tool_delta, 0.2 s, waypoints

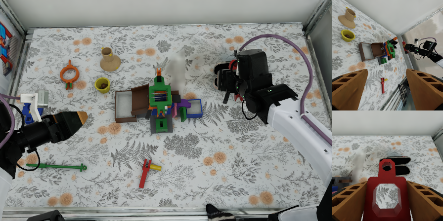R 206 677 423, 0 70 71, 100 -1 1, 68. L -238 629 269, 72 39 58, 61 -75 -26, 75. Camera 845, -1 91 42, 100 1 0

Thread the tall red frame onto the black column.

R503477492496499503488 L501505499498500501499
